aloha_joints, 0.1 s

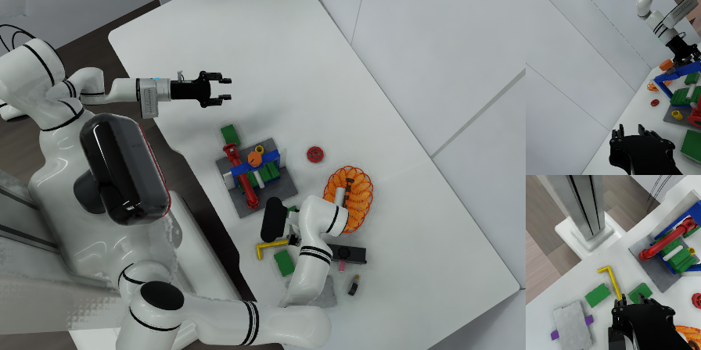R joints 45 94 -127 -72 -111 -79 -279, 305 -157 62, -10 16 -98, 64 76 6, 32. L joints 24 -108 109 65 21 51 14, 330 222 146, 90 -42 -13, -38 -59 -71, 36. Camera 144 -314 1347, 13 24 -96, 87 -49 -1
[0.420, -1.893, 1.909, 1.138, 0.363, 0.896, 0.253, 0.66, 0.783, 1.636, -2.209, -1.258, -1.944, -1.371, -4.863, 0.59]

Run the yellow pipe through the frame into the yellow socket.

[0.420, -1.893, 1.909, 1.138, 0.363, 0.896, 0.253, 0.68, 0.832, 1.646, -2.245, -1.188, -1.963, -1.362, -5.001, 0.60]
